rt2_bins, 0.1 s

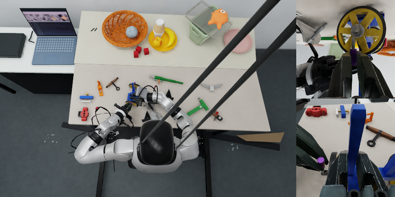R 288 131 76, 12 93 -35, 99 -13 1, 10. L 246 132 69, 72 -46 -51, 53 85 -1, 7. Camera -37 39 1046, 31 0 -95, 1 -100 1

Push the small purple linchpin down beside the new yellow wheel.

0 128 128 128 128 128 128 255 128 128 127 128 128 128 255
